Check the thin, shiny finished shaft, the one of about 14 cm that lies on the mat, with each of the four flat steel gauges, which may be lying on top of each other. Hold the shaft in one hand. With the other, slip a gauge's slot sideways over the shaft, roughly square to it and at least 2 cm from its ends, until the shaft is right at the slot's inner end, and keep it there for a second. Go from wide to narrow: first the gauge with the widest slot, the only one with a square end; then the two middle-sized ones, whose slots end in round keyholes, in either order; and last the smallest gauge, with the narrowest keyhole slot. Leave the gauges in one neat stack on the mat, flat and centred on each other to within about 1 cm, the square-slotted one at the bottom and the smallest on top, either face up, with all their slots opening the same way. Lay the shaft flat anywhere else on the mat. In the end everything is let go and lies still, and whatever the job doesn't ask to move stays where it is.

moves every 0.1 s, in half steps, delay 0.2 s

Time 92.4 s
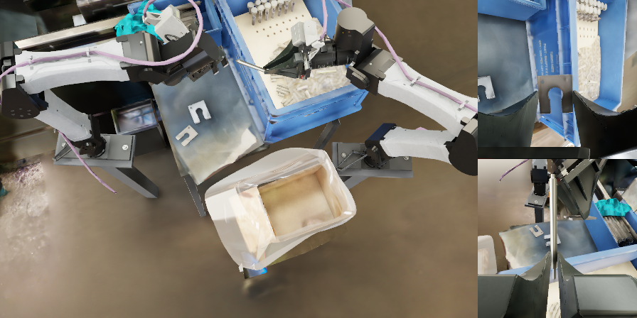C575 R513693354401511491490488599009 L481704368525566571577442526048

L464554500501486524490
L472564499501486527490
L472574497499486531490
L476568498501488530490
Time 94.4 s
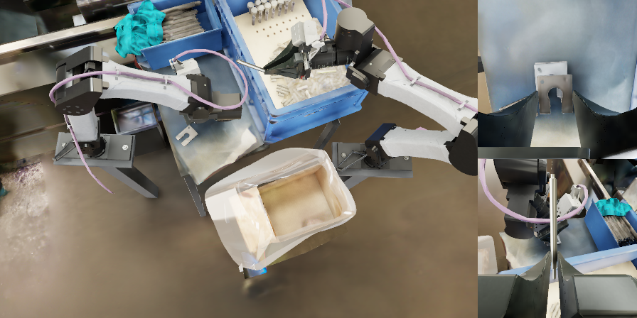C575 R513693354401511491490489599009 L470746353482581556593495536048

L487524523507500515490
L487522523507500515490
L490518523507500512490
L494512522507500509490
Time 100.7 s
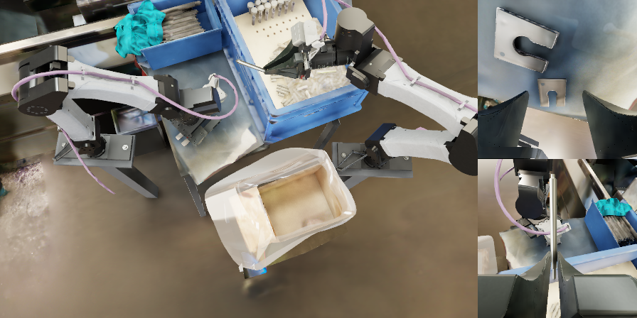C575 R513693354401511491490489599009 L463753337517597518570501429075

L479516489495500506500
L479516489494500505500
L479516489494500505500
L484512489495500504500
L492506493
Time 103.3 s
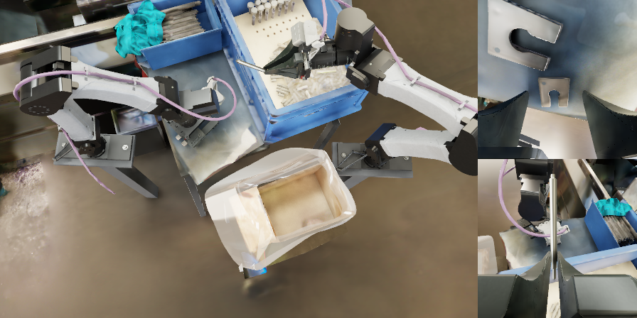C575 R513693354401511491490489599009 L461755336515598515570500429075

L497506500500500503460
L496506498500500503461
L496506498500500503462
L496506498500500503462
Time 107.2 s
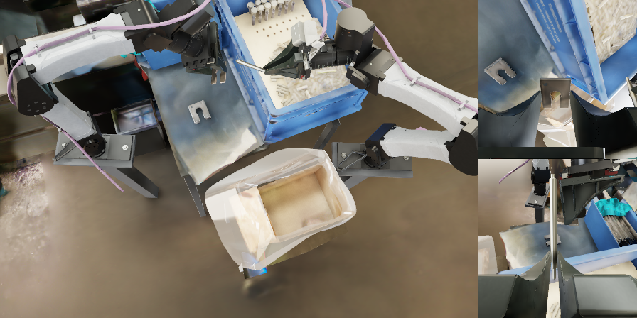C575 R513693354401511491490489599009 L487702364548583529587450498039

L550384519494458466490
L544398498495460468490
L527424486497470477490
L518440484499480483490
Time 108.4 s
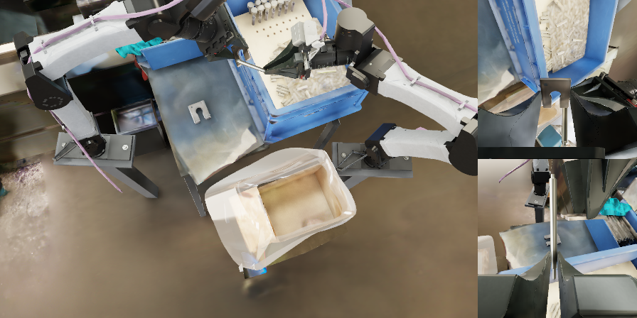C575 R513693354401511491490489599009 L498688366552577537575438524039

L497470500505498494490
L494482499
L495488496
L495488496
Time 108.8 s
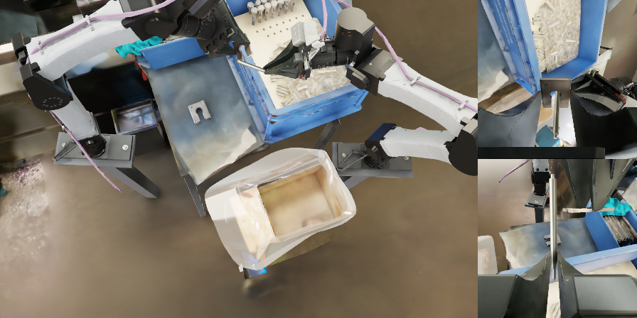C575 R513693354401511491490489599009 L499684366553575540573436524039

L496490498
L497494500
hold
hold
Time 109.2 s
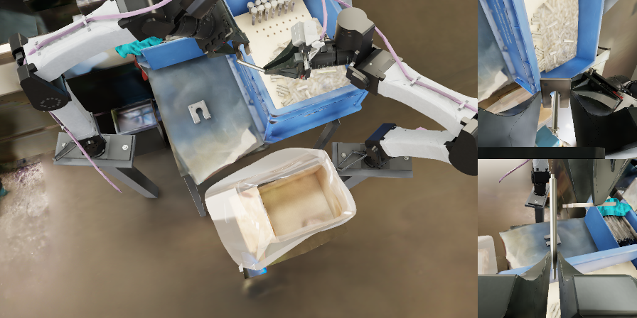C575 R513693354401511491490489599009 L499682366554574540572434523039

hold
L501502494498502501490
L503502490
L506500485498504501490
L510498480499506498490
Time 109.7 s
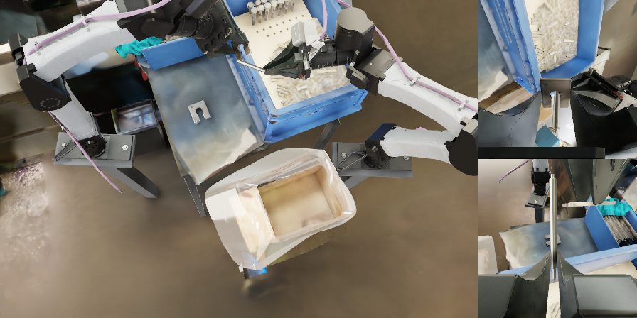C575 R513693354401511491490489599009 L498683365554574540572435523039

L511500479499508498490
L512502476499508498490
L513502472499508498490
L512502470499510498490
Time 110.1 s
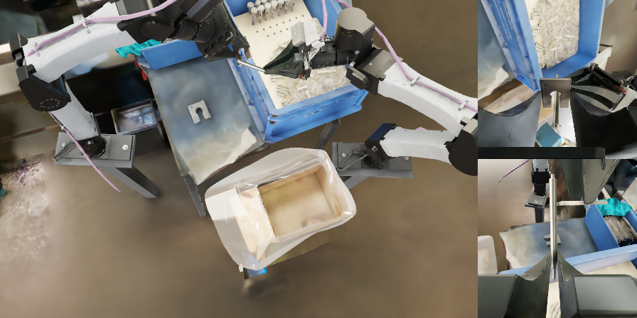C575 R513693354401511491490489599009 L499682362555574539573435521039

L512502470499508498490
L510502474499508498490
L510502480499506498490
L508504484500506500490
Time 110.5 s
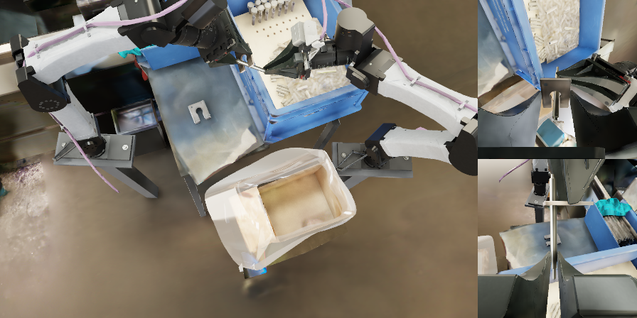C575 R513693354401511491490489599009 L501682358556574536574435518039

L509504483
L508502481499506498490
L508502484
L506504488
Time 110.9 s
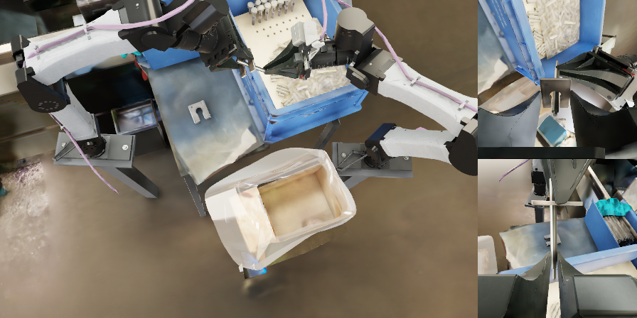C575 R513693354401511491490489599009 L501682355557574535574435516039

L505504491
L504504495
L504504495
L505504494
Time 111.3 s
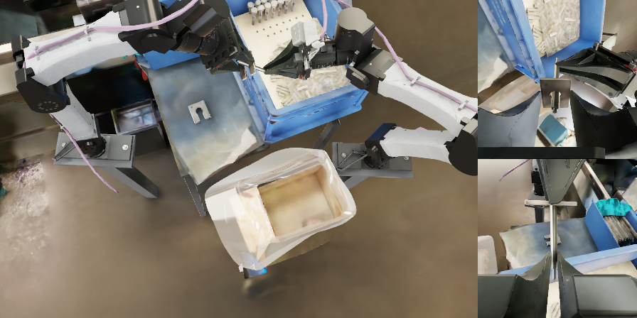C575 R513693354401511491490489599009 L502682354558574534574435516039

L502506493
L501508494
L501508494
L501508494
L502508496
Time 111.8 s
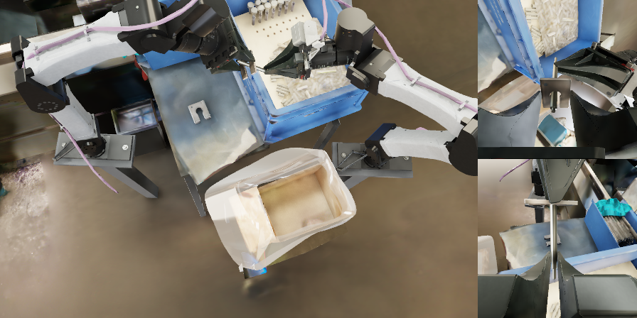C575 R513693354401511491490488599009 L502682354558573535573434516039

L502508496
L500506497
L500506497
L502506499
L502504499
L502504499
L502504499
L502504499
L502504499
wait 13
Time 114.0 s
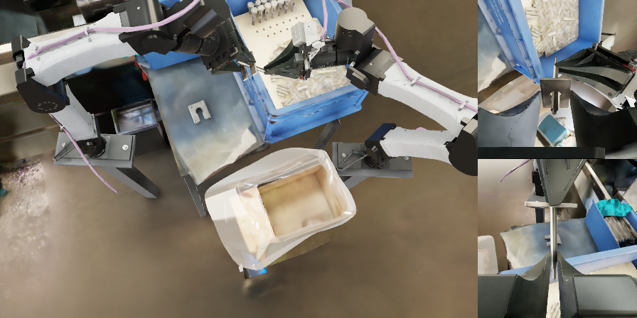C575 R513693354401511491490489599008 L502682354558574534574434516039

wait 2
L496500505
L496500511
L493500521500496500490
L491498530500494500490
L486500541501490502490
L482498552501488502490
L481496563503484500490
R501500494 L475496572506480501490
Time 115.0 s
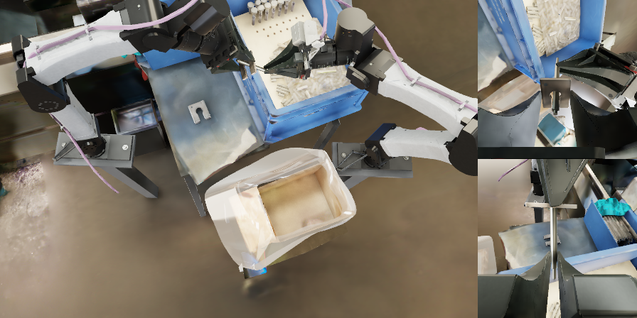C575 R513693355401512493492488599009 L502683355558575532574435518039

R501498492 L472494578508478501490
R501498492 L469494580508478501490
R501498492 L465496585504480512490
R501498492 L461500586500484520490
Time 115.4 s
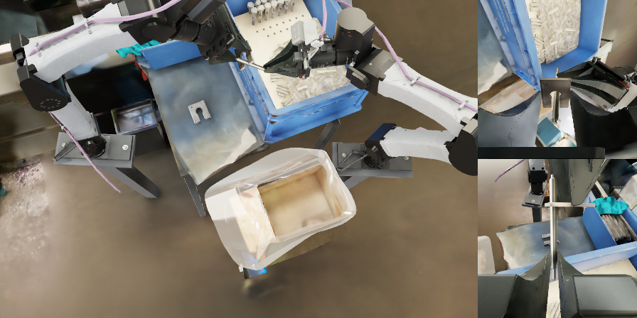C575 R512693355401512494492488599009 L499683363556575536572435524039

R501498494 L462514575500490520490
R502500496 L459526558502494519490
R500500497 L452542530502496519490
L453558514500496520490
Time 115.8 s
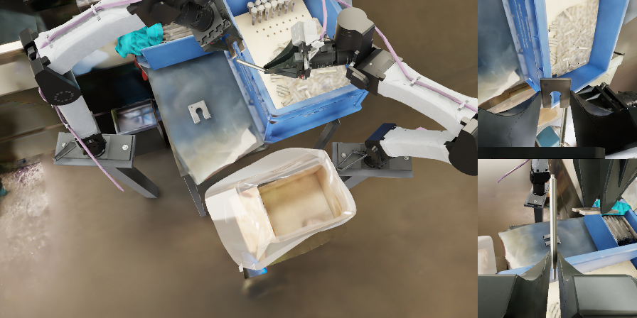C575 R513693355401511492490489599009 L493689372543584534579447531039

L452564507500494520490
L455550504504494515490
L454542500506492511490
L452544497507492512490
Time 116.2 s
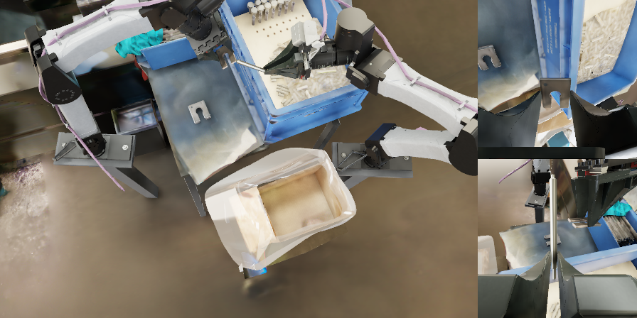C575 R513693354401511491490489599009 L488703370531591529586460533039

L460528504509492508490
L464532500509492508490
L463538498509490508490
L458550492507488512490
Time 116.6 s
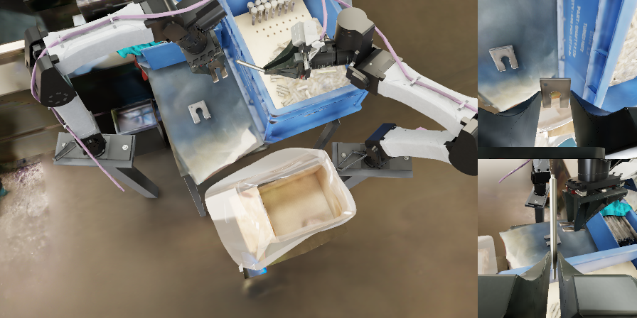C575 R513693354401511491490489599009 L483713366524594526589468534039

L466534501510488510490
L468536505510488510490
L468540505510490510490
L462554497507490512490
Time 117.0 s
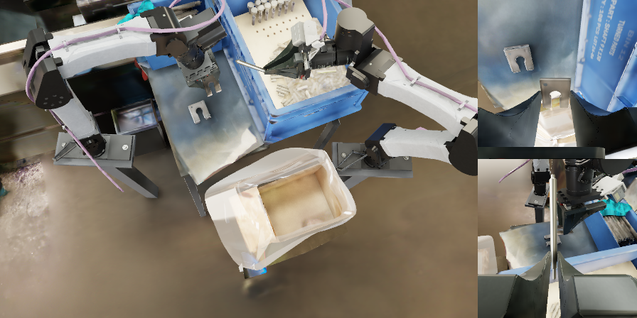C575 R513693354401511491490489599009 L478723361516596523591476535039

L470538503509490508490
L471540505509490511490
L472546506508488514490
L471548508507490515490
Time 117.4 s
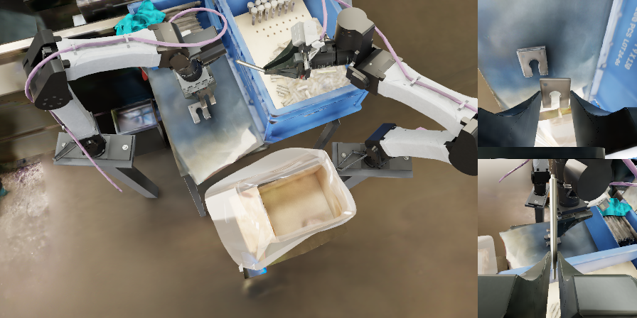C575 R513693354401511491490489599009 L474733357509597521592484536039

L473552511505490519490
L475550514506490521490
L478544514506492521490
L478538517508492514490
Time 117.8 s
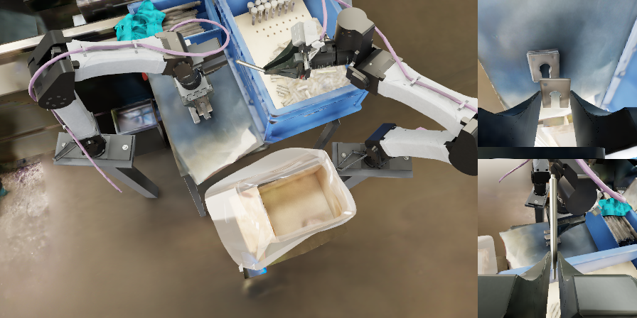C575 R513693354401511491490489599009 L471741354501598518592493537039

L480530520509492508490
L482524522512494506490
L486516524511494504490
L486516524511494507490
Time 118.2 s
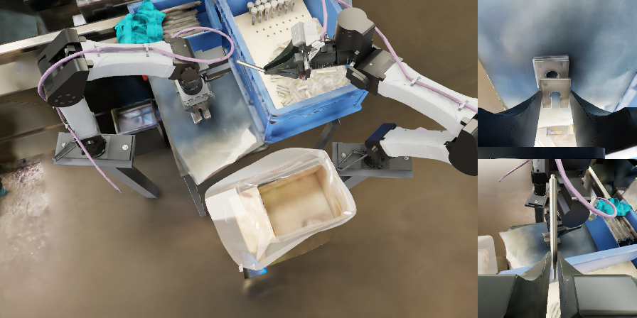C575 R513693354401511491490489599009 L470746353496599516592497538039

L486518524509494508490
L486518524509494508490
L487518523509494508490
L487516523509494508490
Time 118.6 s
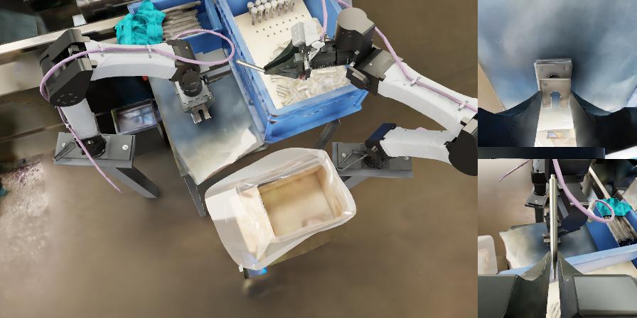C575 R513693354401511491490489599009 L469748353494599515592500538039

L487512523511494507490
L488508524511494504490
L491504525512494503490
L491504525512496503490
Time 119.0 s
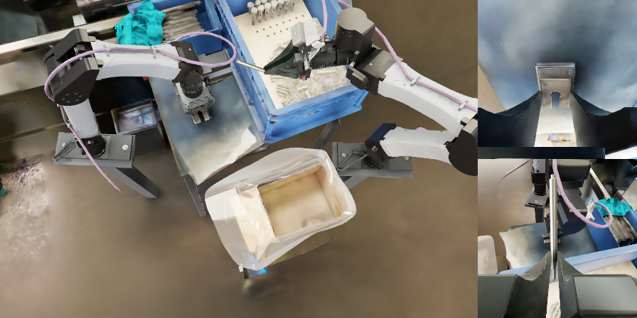C575 R513693354401511491490489599009 L468750353492599514592502538039

L488502524511496504490
L488502524511496504490
L490502520510496503490
L494502515507496502490
L496500511
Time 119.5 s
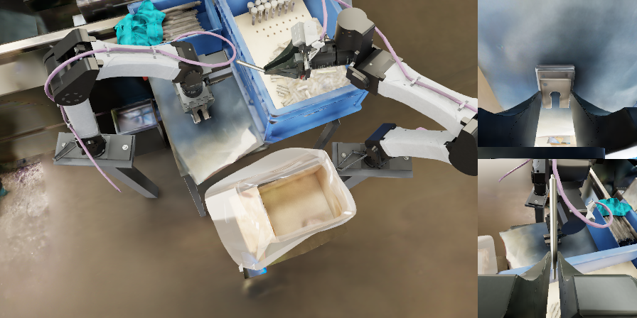C575 R513693354401511491490489599009 L468750354491598518592502539039

L498498507
hold
hold
hold
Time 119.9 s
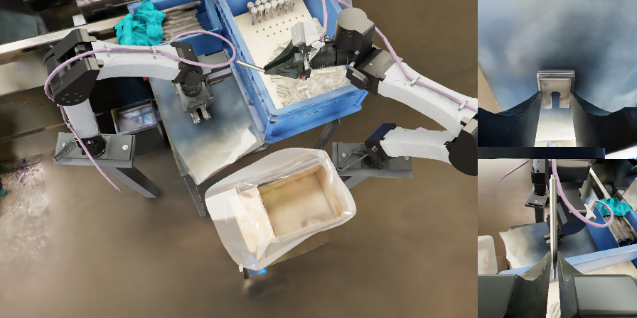C575 R513693354401511491490489599009 L467750355490598520592502540039

hold
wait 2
L502498499499500498514
L502498499499500498512
L502498499499500498511
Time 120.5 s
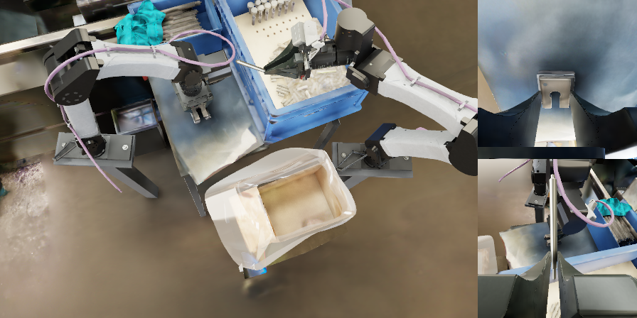C575 R513693354401511491490489599009 L467750356489598520592502540039

L503496498
L504488499501500494500
L507478499504500492500
L511462501505500486500
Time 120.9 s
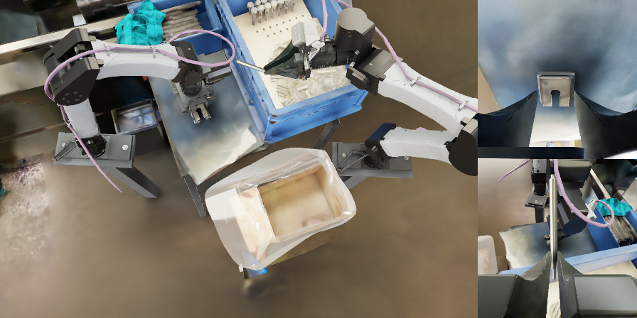C575 R513693354401511491490489599009 L467750356489598520592502540050

L514448502508500481500
R498490494499504493492 L509434505507502479500
R493480488499510486492 L505428509506502482500
R474460477501514484492 L485426517503502485500
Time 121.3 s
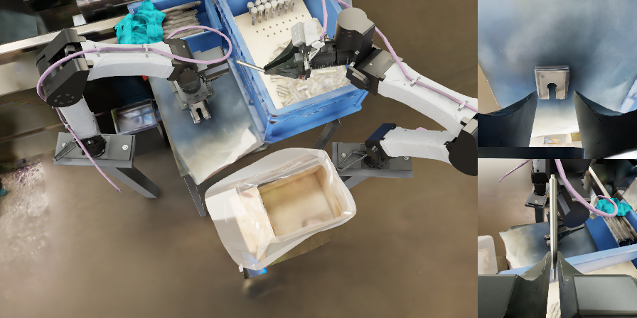C575 R513694354401513492490491599009 L469744357497597523591493540050

R456432473510516490492 L474422525503502485500
R463440485509514495492 L482434522505504486500
R453460491507516492492 L476438521504508489500
R437480488500518487492 L464442523503510490500
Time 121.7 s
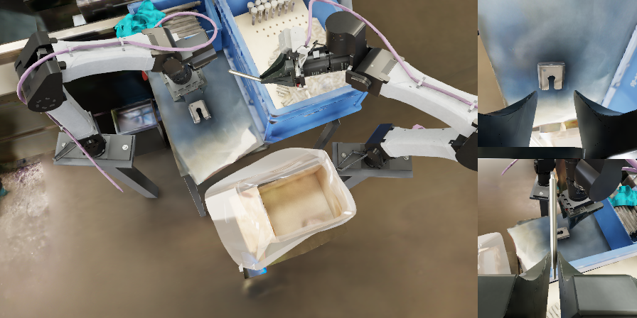C575 R509690347403523494492492599009 L465734361504597525589485543050

R426488479497516487492 L459440529504508489500
R423500486496518485492 L454438528505510486500
R421506493496518485492 L450444527504512489500
R419510494496518485492 L447450523503512490500
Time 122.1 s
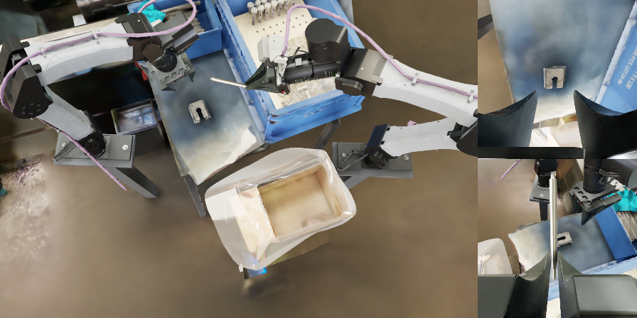C575 R499690342405531497495491599009 L457726365508596527588481544050

R419520497495516484492 L446454522501514492500
R419526500495516484492 L446454522501514492500
R421528503495514486492 L448454521503514490500
R424534506495514486492 L452448522504514489500
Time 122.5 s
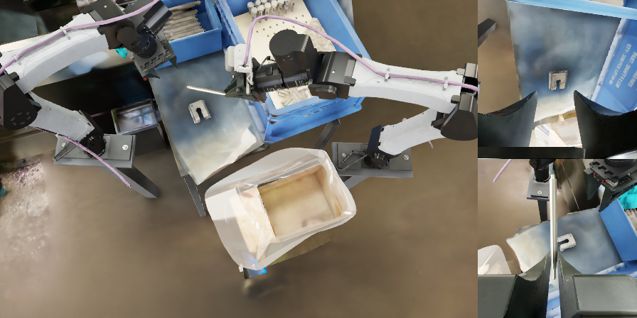C575 R486695340408540502499493600009 L447719371512595528586476545050

R425538511495512486492 L451442525506516488500
R427540514495510486492 L457440529507516487500
R432546520496510485492 L464440525509516485500
R437550524496508485492 L472444519509518485500
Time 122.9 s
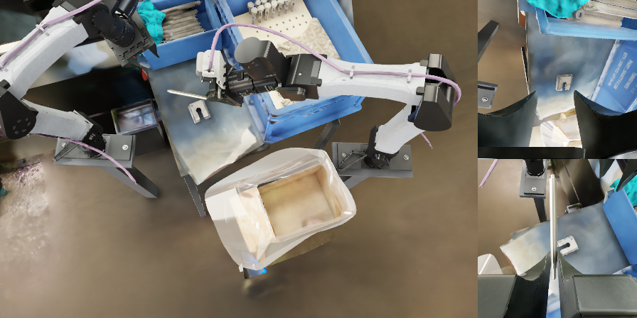C575 R475703341413548506503494600009 L436713376515595528585473546050

R438550525495508486492 L478446517510516487500
R447554533495508486492 L485454514510516487500
R453556544495508486492 L493458511510514487500
R460556549495508486492 L498462507509514488500
